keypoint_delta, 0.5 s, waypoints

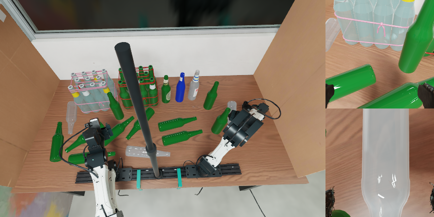R 467 924 530, -10 82 56, 95 25 -21, 91. L -359 796 400, -31 43 85, 94 1 34, 90. Camera 1008, -1 84 55, 100 1 0

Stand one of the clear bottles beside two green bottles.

R493549528498499503506501496 L500500500504500502496500498
